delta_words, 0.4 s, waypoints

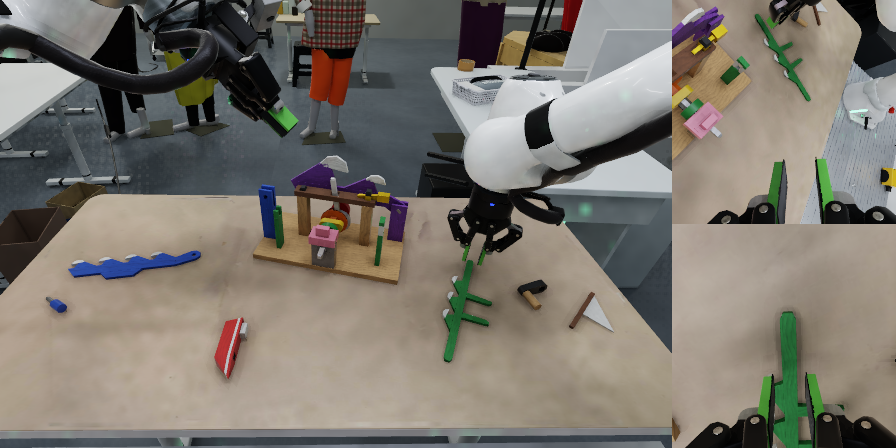R 287 498 559, -1 100 0, 91 1 -41, 26. L -73 220 532, 70 68 -21, 40 -62 -68, 25. Camera 557, 1 61 80, 100 -2 0

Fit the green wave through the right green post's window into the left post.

R left 1 down 7 tipaway 0 open 1 L right 1 near 2 tipaway 0 close 1
